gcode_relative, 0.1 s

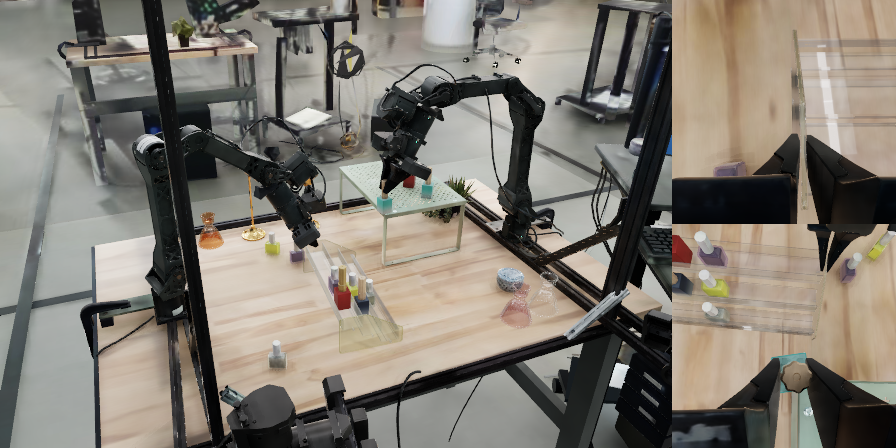R 9 -63 235, -2 49 -87, 100 2 -1, 15. L 68 98 84, -5 -49 -87, -100 8 1, 4. Camera -1062 483 789, 82 -32 -48, -37 -93 0

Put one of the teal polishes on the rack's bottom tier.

T1 G91 G1 X-23.7 Y9.8 Z-10.0 A0.1 B-0.2 C-1.9 S0.0
T2 G91 G1 X0.0 Y0.0 Z0.0 A0.0 B0.0 C0.0 S0.0
